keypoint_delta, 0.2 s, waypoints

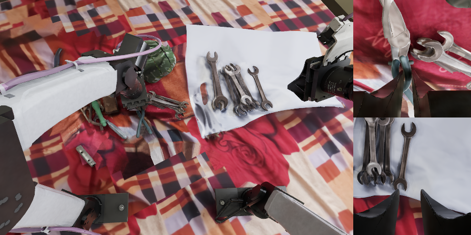R 329 419 216, -20 72 66, 94 -4 33, 29. L -109 548 195, 1 98 20, 97 -5 22, 11. Camera 584, 1 96 27, 100 -2 0

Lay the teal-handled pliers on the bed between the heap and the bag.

R500499501496502497504502499 L499507495486502492507500497
